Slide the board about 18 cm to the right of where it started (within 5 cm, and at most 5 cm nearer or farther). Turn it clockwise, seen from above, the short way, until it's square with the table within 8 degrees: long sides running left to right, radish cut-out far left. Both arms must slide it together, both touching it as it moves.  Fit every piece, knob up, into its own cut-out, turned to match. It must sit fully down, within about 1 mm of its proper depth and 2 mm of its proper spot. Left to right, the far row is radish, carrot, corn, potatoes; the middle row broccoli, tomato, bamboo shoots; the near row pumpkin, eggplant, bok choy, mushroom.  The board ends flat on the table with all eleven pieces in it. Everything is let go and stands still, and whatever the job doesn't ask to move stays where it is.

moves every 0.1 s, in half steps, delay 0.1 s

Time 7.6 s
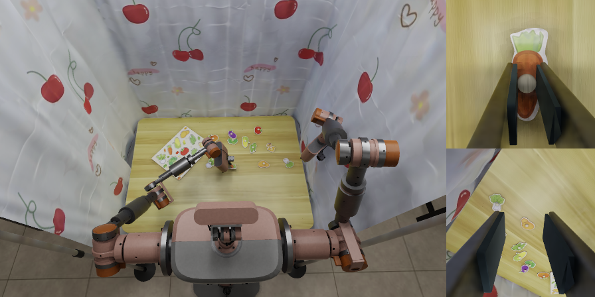C561 R593765384491600504426497433028e575637324 L507836407537593501502500400013e418779353

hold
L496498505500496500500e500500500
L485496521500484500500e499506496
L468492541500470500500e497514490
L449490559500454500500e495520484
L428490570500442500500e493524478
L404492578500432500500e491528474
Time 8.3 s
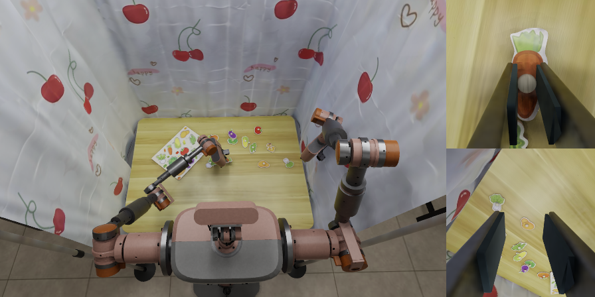C561 R593765384491600504426497433028e575637324 L499834418536593511530500405013e417782351

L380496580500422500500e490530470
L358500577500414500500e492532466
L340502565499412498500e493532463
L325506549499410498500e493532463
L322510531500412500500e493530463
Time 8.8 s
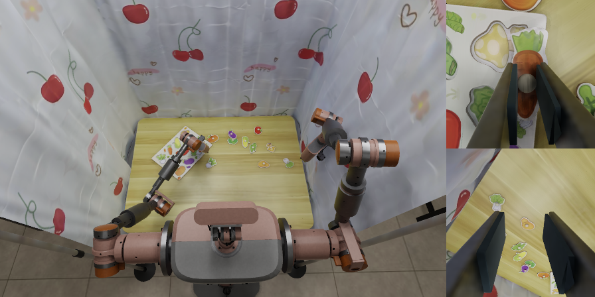C561 R593765384491600504426497433028e575637324 L463833437518593533588499453013e415790343

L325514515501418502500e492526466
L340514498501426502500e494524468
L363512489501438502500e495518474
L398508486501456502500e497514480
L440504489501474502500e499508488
